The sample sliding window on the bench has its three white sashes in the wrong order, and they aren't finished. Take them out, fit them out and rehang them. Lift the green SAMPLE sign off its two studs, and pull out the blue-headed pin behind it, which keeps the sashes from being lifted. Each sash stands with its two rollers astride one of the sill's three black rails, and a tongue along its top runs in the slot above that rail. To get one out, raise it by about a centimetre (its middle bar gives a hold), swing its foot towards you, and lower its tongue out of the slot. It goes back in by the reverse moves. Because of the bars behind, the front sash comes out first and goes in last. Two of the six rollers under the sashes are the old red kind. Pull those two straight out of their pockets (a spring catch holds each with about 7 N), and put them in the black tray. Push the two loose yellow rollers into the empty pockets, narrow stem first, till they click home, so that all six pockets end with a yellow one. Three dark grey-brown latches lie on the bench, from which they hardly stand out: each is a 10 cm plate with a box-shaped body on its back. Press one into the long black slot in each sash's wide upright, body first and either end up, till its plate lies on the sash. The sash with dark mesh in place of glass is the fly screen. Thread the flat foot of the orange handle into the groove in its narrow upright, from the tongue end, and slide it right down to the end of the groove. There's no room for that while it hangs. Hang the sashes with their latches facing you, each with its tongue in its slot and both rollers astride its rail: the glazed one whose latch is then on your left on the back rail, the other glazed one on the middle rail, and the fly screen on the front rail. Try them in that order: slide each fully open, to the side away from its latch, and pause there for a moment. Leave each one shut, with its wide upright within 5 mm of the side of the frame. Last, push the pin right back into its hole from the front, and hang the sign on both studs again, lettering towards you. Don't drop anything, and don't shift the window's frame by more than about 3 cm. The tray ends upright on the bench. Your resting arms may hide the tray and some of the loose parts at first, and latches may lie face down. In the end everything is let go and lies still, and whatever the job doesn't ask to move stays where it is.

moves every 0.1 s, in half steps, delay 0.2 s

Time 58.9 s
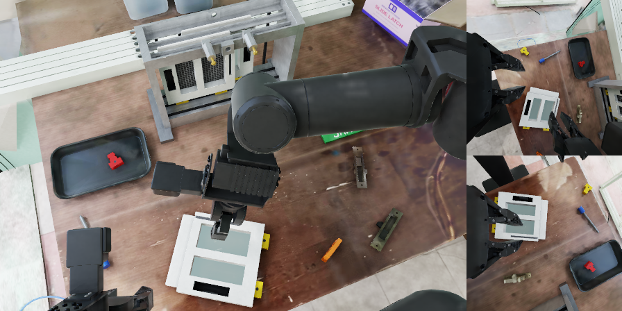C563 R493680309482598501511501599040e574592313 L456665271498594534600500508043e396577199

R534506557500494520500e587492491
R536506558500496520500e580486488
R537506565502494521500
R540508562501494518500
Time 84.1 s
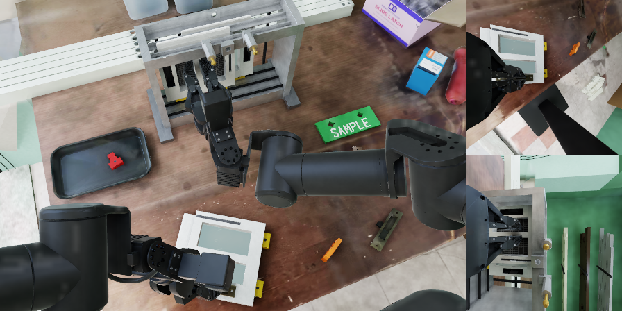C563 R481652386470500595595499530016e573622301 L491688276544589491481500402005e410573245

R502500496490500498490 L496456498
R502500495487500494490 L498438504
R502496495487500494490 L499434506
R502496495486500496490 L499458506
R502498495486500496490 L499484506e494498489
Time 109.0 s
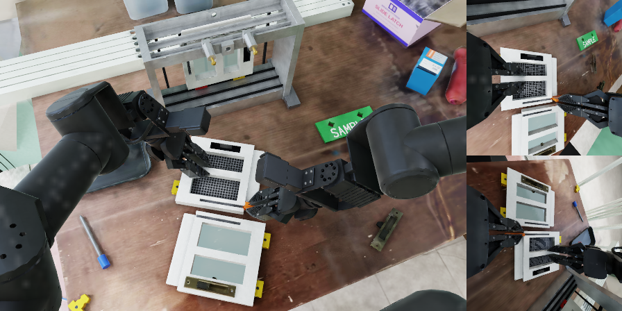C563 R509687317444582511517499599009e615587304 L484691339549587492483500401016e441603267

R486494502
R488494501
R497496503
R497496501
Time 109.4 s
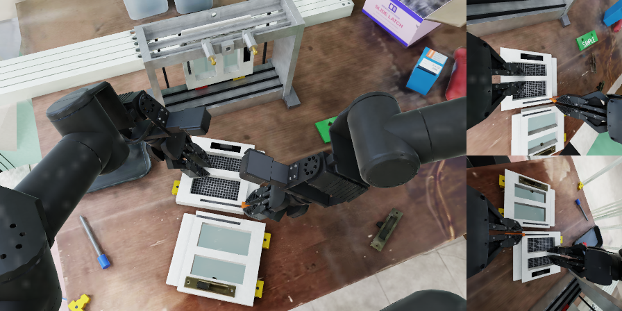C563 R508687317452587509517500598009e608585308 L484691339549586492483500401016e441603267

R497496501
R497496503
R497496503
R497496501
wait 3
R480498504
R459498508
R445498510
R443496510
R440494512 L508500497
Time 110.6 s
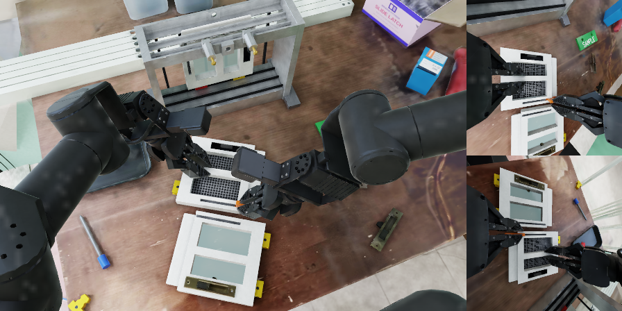C563 R504687318452587508518501598009e604585309 L483691340549587492483500401016e441603267

R440494512 L511500494
R459494508 L511500496
R465494504500500504492e481512503 L505500498
R468498508e481514503
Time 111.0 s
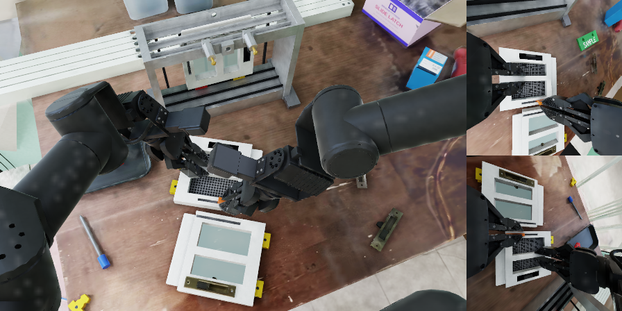C563 R494687320452587508517500598009e596586312 L484691339549587492483500401016e441603267

R466496507
R474496504
R479496504
R479496504
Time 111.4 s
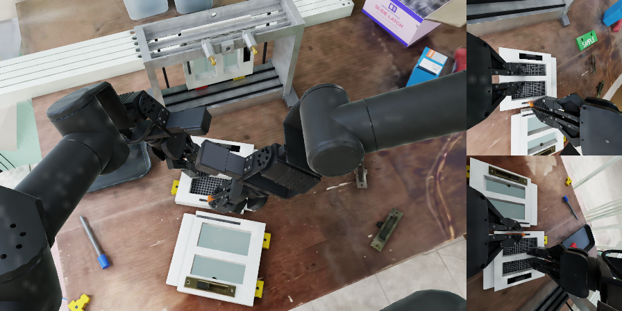C563 R489687321451587508518501598009e592587313 L484691339550586491483500401016e441603267

R480496504
R481496503
R479496504
R481496503
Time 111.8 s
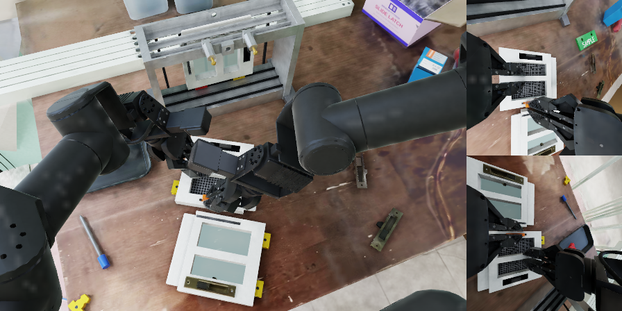C563 R487687321451587508518501598009e589588313 L484691339550586492483500401016e441603267

R486496502
R488494501
R490494502
R490494502
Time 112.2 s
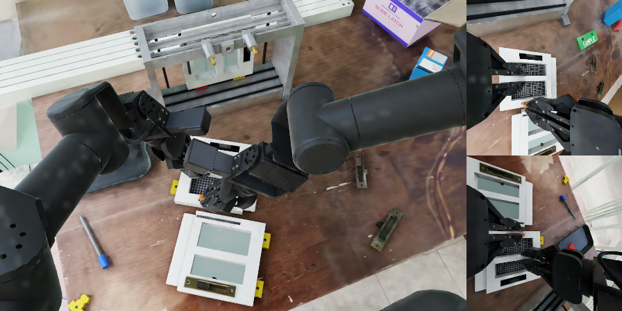C563 R485687321451587508518501598009e588588313 L484692339549587492483500401016e441603267

R490494502
R490494502
R493494501
R493494501
R493494501
R493494501
R493494501
R493494501
R493494501
R493494501
R493494501
R493494501 L503500499500500500517
R493494501 L503500499500500500517
R495496502 L500500500500502500515
R506506501 L494500504502500501506
R507506499 L480476504
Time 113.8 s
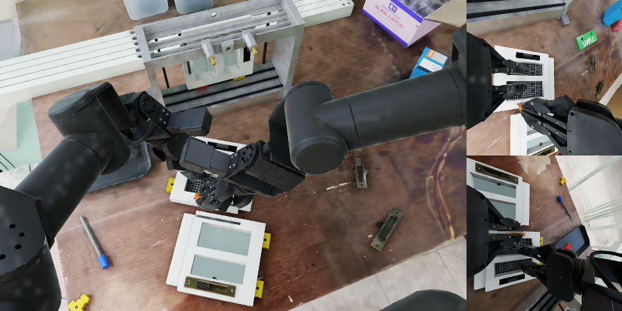C563 R483686322450586509518501598009e587588313 L484692339550586491483500401028e441603266

R507504499 L466448502
R504504500 L461442509
R504502502501500498516 L467442496
R503502499500500500516 L466440483
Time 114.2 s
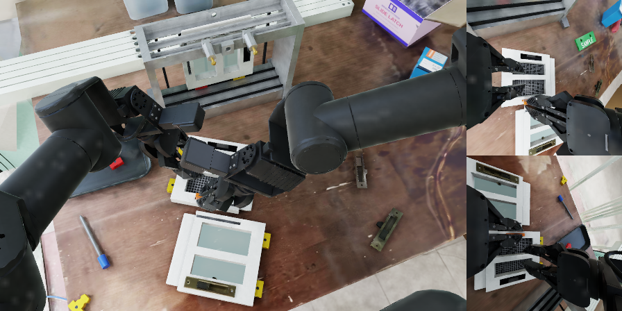C563 R483686322450586509518500598009e587588313 L480686339549587491483500401032e437600265

R500500500500500500514 L464446482e449476473
R501502498500500500506 L468450473e447478466
L473450462
L472454464
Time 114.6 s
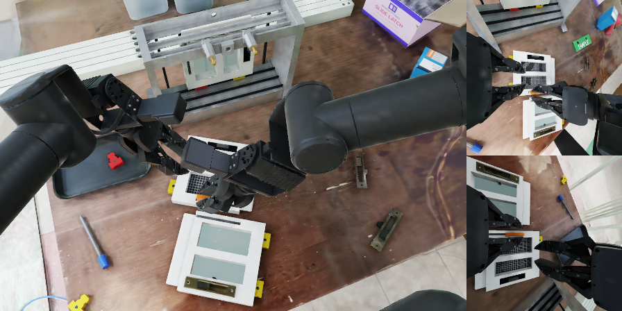C563 R483686322450586509518500598023e587588313 L474676335549587491483500401032e427594261

R517476497 L486474483
R533450495 L496490498
R539432500
R523456503
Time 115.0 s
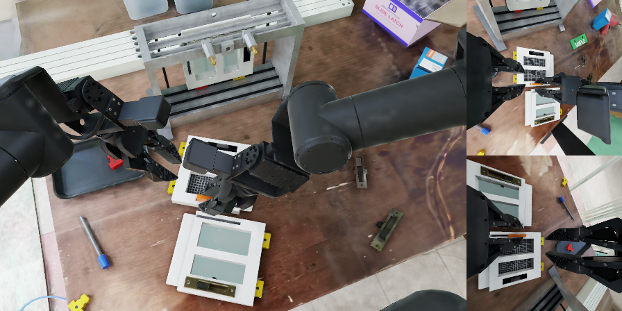C563 R486684321451587508517501598024e589587313 L470670330549587492483500401032e419590255

R535474509504514502520
R558482508502524501520
R557482506501522503516
R557492510503526503506e564518474
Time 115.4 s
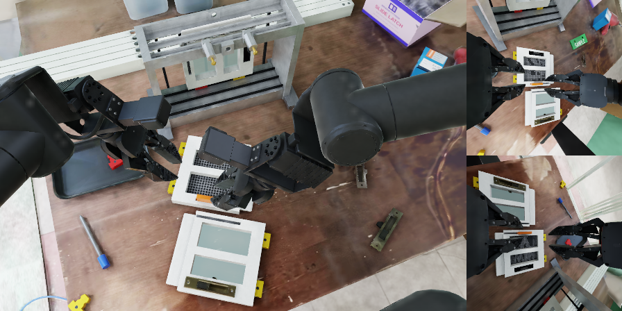C563 R494676321451586513524499597033e598583311 L470670330549587492483500401032e419590255

R565502511503532503500e567526468
R549510502499522502500
R549508504499522502500
R559506511503532503500
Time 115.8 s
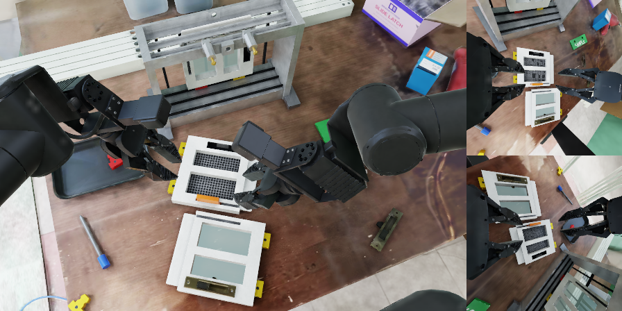C563 R506675324453585523541498591044e611585306 L470669330549587492483500401032e419590255

R550508507501524503500
R550512500499522502500
R563508511501530503500
R553510504499524502500
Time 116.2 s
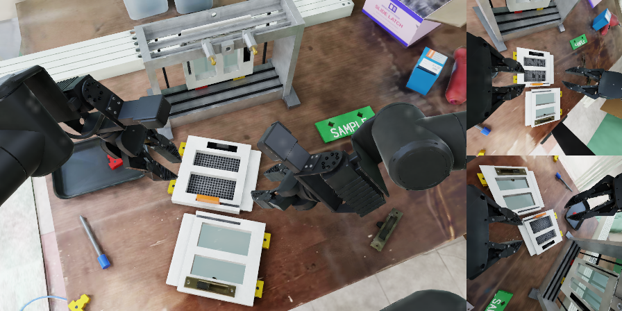C563 R515676326456584533557497582044e619587301 L470669330549587492483500401032e419590255

R551510503499524502500
R561508510502530501500
R553512504500524500500
R551512503499524502500
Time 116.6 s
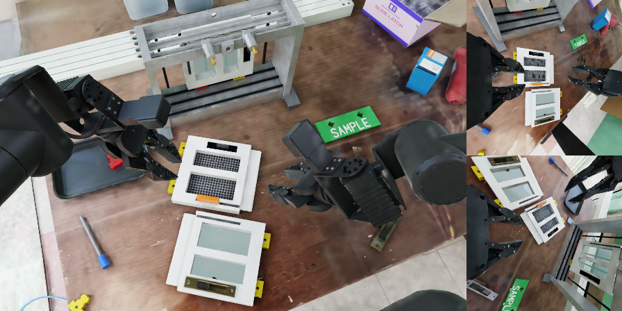C563 R526677328462583542571497570044e626588296 L470669330549587492483500401032e419590255

R561508510503530503500
R552510506502522501500
R552512501500524500500
R564508509502532501500
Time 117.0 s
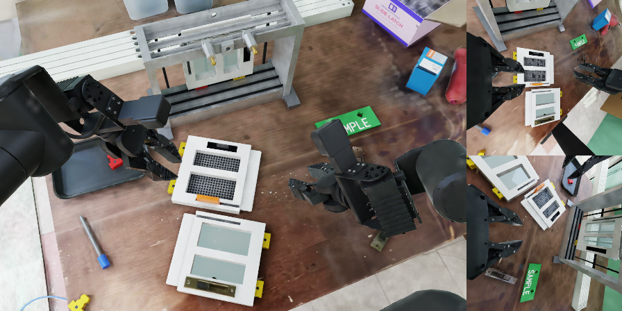C563 R537678330469582549583498556044e632589290 L470669330549587492483500401032e419590255

R551510503500522500500
R551510503499522502500
R561508510503532503500
R552510506502524501500
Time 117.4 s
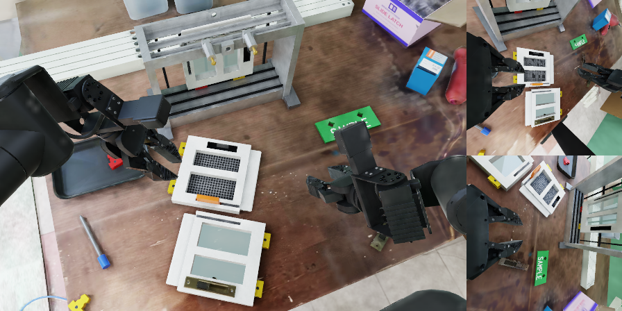C563 R547680332478581554592498540044e636589285 L470669330549587492483500401032e419590255

R546512501500520500500
R550506507501524503500
R552508506501524503500
R532506501500514500500
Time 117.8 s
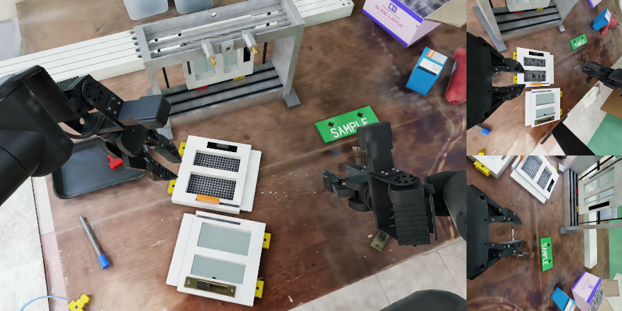C563 R558681334487580559597499523044e639589281 L470669330549587492483500401032e419590255

R524506500500510500500
R524504504500512500500
R529506504500512500500
R523504503502510501500
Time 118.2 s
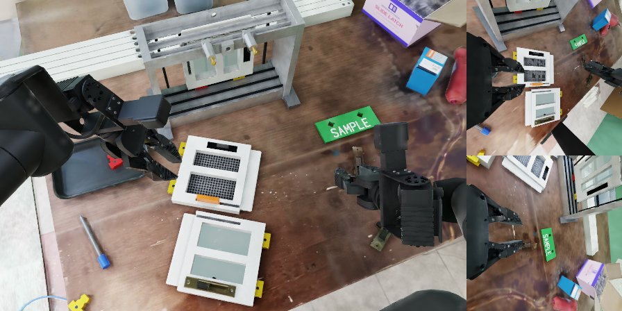C563 R563681335492579560599500514044e640589279 L470669330549587492483500401032e419590255

R521504503500510500500
R519504502500508500500
R518502504500508500500
R519504502500508500500
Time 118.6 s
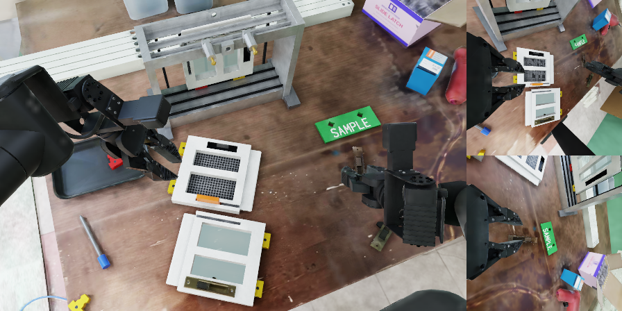C563 R568682335496579561600500506044e641589279 L470669330549587492483500401032e419590255

R514504502500506500500
R509504500
R504500500
hold
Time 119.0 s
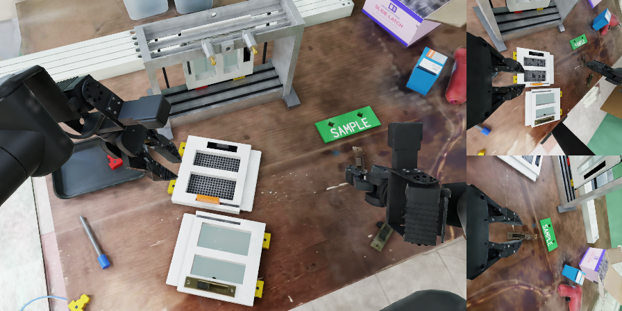C563 R570682336498579561600501502044e641589278 L470669330549587492483500401032e419590255

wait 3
R501516512500504500500
R503530523500506500500
R501538527501506498500
R501536527500506500500
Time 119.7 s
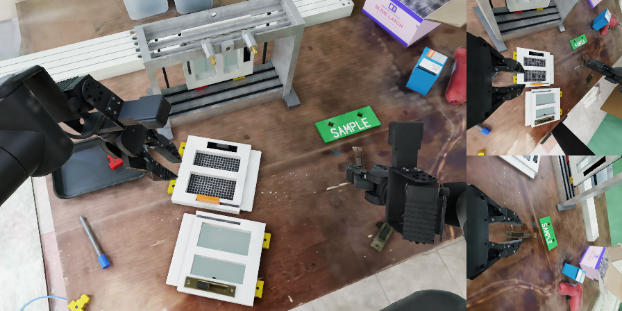C563 R571684338500579562600501499044e640589279 L470669330549587492483500401032e419590255

R500530520
R499522517
R497514507500500500460
R497506503500500500460
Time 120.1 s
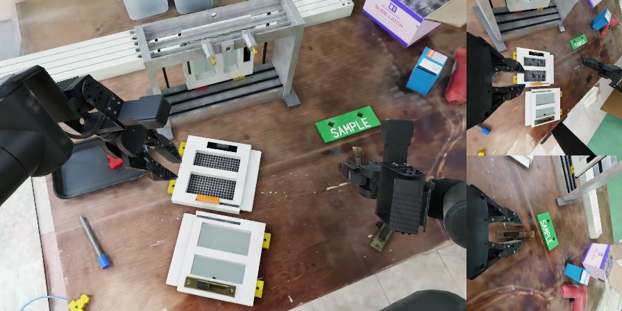C563 R572690343502579562600500496044e637592283 L470669330549587492483500401032e419590255

R496502498500500500466
R497500501500500500480
R497500501500498500480
R497500501500498500480
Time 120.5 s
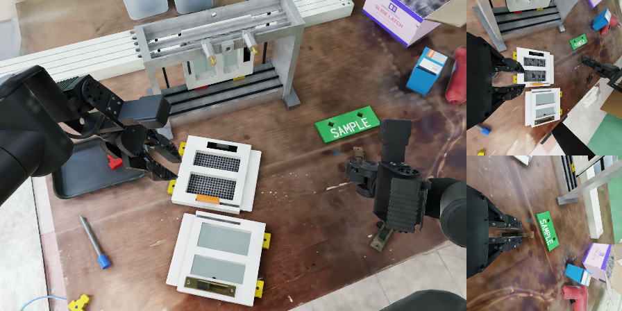C563 R572691343503579562600500495021e636593284 L470669330549587492483500401032e419590255

R488456501500496500490
R481410503501492498490
R454416515506478501490
R434452521507468499490
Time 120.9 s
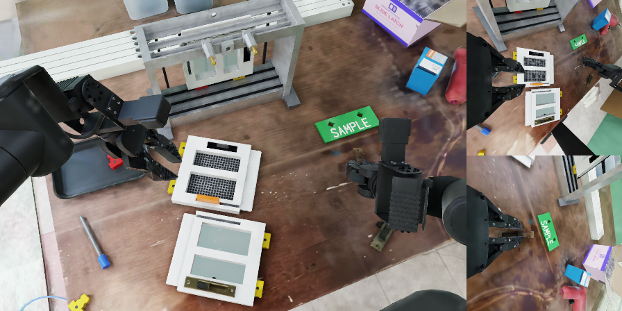C563 R572690342502580560600499497021e637592283 L470669330549587492483500401032e419590255

R451482511503476497490
R445486515504474500490
R434492515505468498490
R448492514505476498490
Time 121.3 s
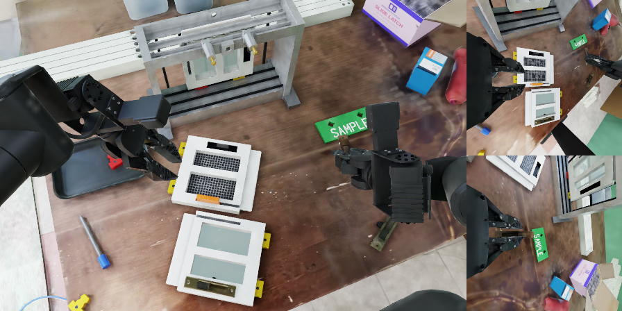C563 R561679344492578562599498516021e637589284 L470669330549587492483500401032e419590255

R446492513503476499490
R437494513503468497490
R448490514505476498490e487510514
R450490513505476498490e485510513
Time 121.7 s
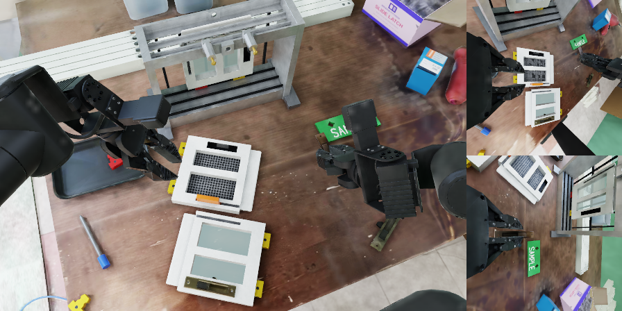C563 R551679345482577561595496532021e634589287 L470669330549587492483500401032e419590255

R437496509503468497490
R449494510503476499490
R447490516504476500490
R437492513503468497490
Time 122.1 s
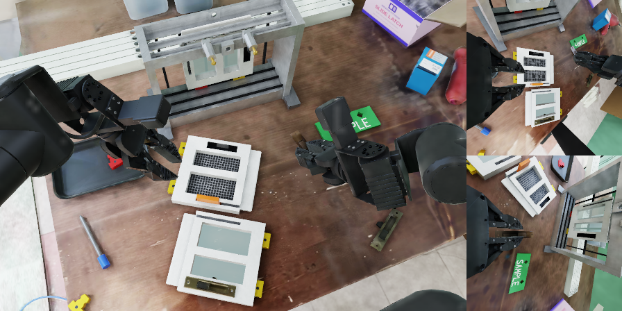C563 R538678347470576557585494553021e630590291 L470669330549587492483500401032e419590255

R449490512503476497490
R449488517505476498490
R435494513505468498490
R449492512504476500490
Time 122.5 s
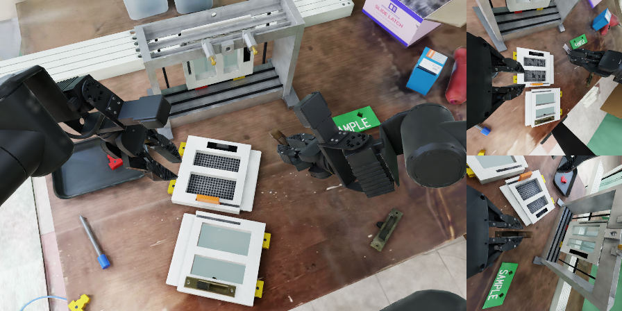C563 R527677349461576552574491567021e625590296 L470669330549587492483500401032e419590255

R450492513503476497490
R440494512504468495490
R447490511505476498490e470506519
R450492513503476497490e470508517
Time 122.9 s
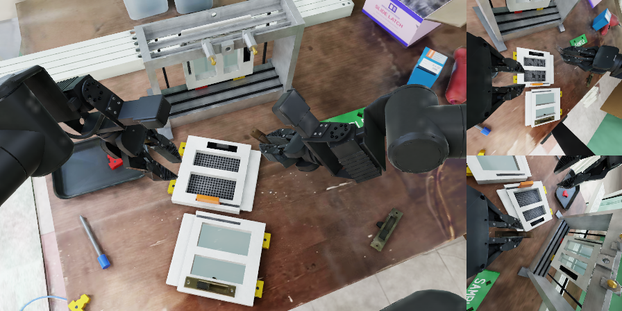C563 R516677351452575545558489581021e619590300 L470669330549587492483500401032e419590255

R437496509503468497490
R447492511504476500490
R454492510503480499490
R454496510503476497490
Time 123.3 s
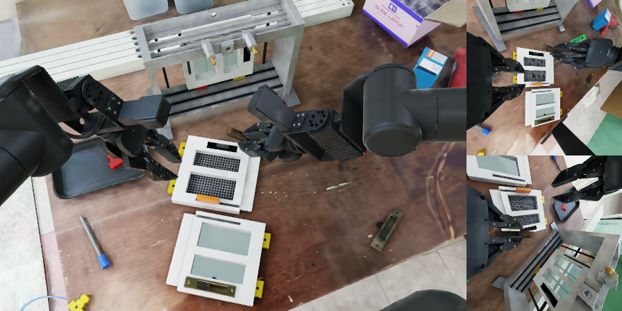C563 R505676352445575537541486590021e612591305 L470669330549587492483500401032e419590255

R451494511503476497490
R472496509501486498490
R482508507503492499490
R485516504503492499490
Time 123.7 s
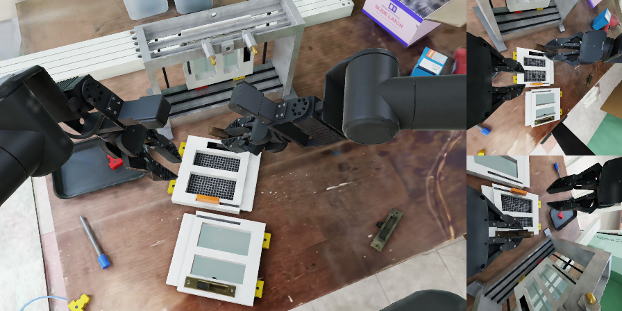C563 R496675354441575529526484595021e606590308 L470669330549587492483500401032e419590255

R485520500500492500490
R488516501
R491514500501496498490
R491512500501494498490
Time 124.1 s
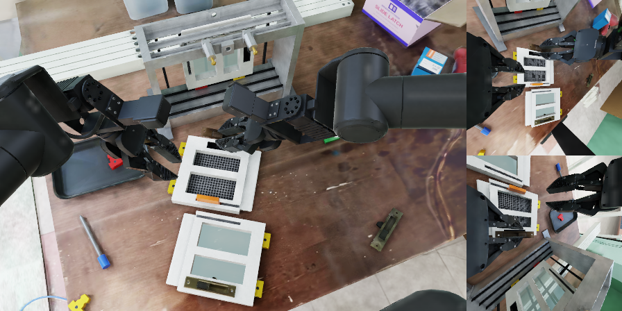C563 R493677355440575527521483596021e602591309 L470669330549587492483500401032e419590255

R490512502
R490512502500496500490
R494510499
R497504501
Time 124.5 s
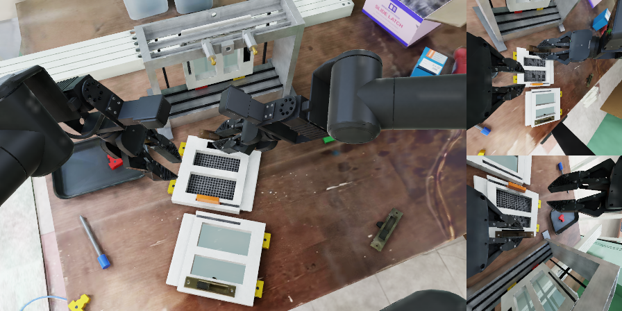C563 R491680355439576525518483597021e600592310 L470669330549587492483500401032e419590255

hold
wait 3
R497508501
R494518504499498497490
R497516501
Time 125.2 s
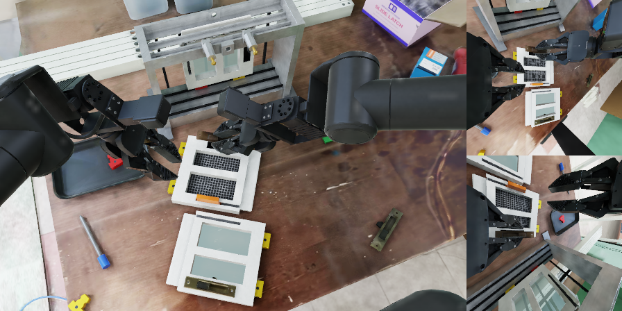C563 R490681355439576524517483597021e599592310 L470669330549587492483500401032e419590255

R500506500
R502508501
R502514501
R503518499
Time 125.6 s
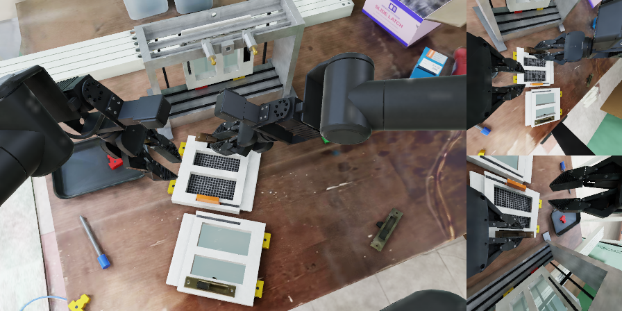C563 R490683355440576523516483597021e598593310 L470669330549587492483500401032e419590255

R501520498
R504514495
R507508490
R506504496489500500490
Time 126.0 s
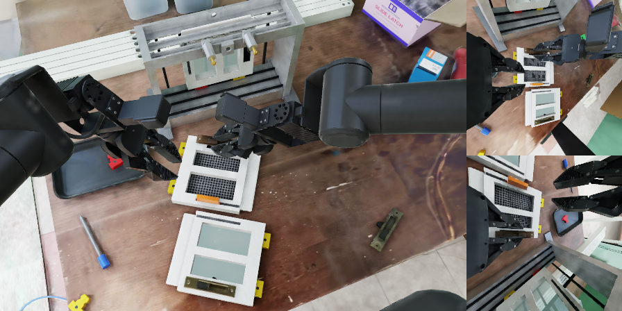C563 R490686355440576524516483597021e597595310 L470669330549587492483500401032e419590255

R505506502478502499490
R502504510476502500490
R500504511478502499490
R500502509487502499490
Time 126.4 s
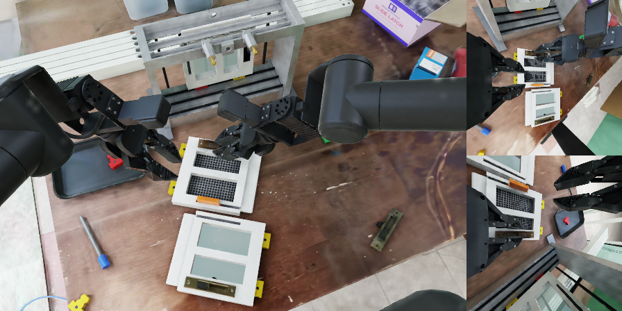C563 R491688354440578515516493598021e596595310 L470669330549587492483500401032e419590255

R500500509
R502498505500502500514
R502498505500502500508
R502498505500500500507
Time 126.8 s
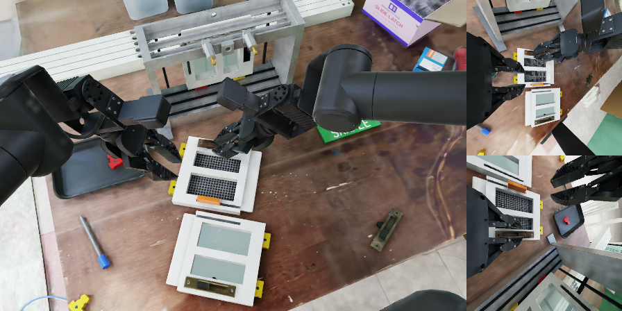C563 R491688354440580509516501599021e594595311 L470669330549587492483500401032e419590255

hold
hold
hold
hold
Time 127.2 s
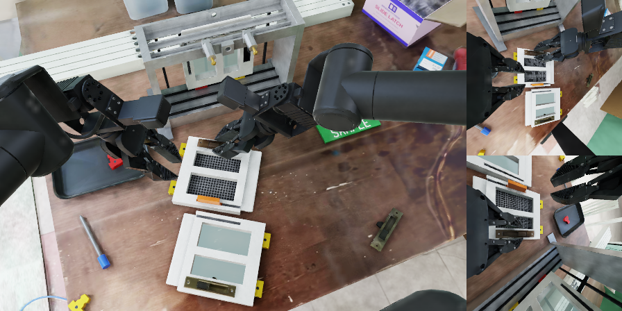C563 R491688355440580509517501599028e594595311 L470669330549587492483500401032e419590255

R500486500
R500474500
R499478502502500501479
R499490502502500501479
R501500498500500500484
hold
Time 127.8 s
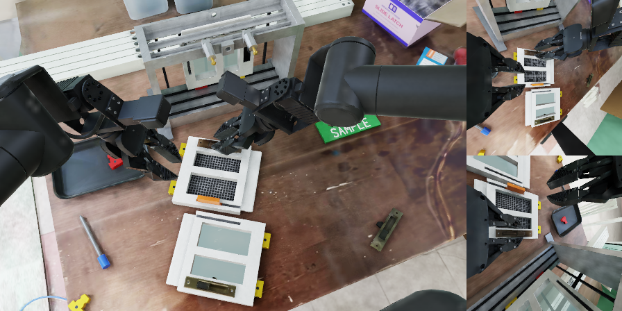C563 R491685355440579510517501599018e594593311 L470669330549587492483500401032e419590255

hold
hold
hold
hold
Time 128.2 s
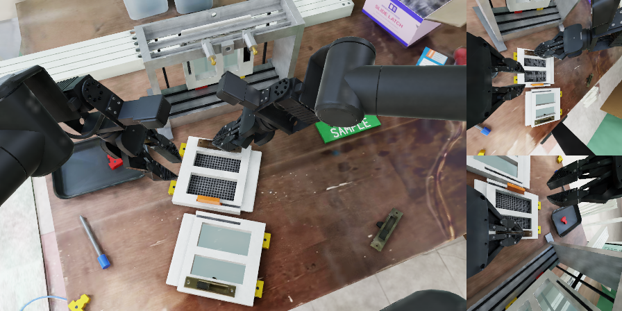C563 R491685355440579510517501599005e595593311 L470669330549587492483500401032e419590255

R501508498
R501514498
R500514500
R498514499502502501500
R497516497e500518496
R496518494
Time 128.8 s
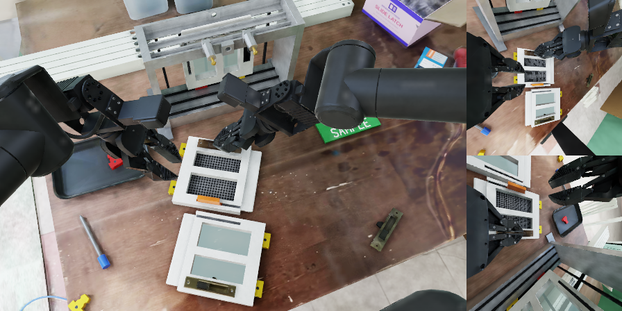C563 R491686355440579510517500598005e595594311 L470669330549587492483500401032e419590255

R497510497
R500508496
R502508496
R500508496
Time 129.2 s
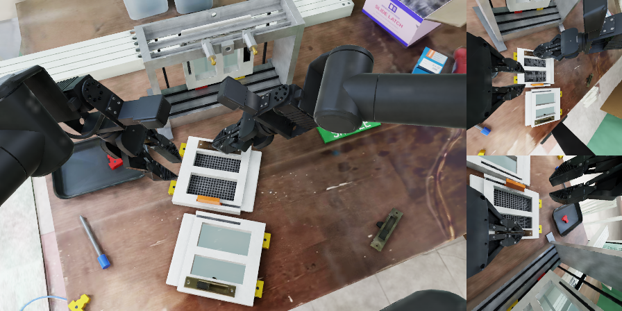C563 R490688355439579511518500598005e595596311 L470669330549587492483500401032e419590255

R500508496
R502508496
R502506495
R502506495
R502508496
R502508496
R502506496
R502506496
R502506495
R503466497502504501500
R504424500505508504500
R502414516511516514500
R499428526518522519500
R506460516515526520500
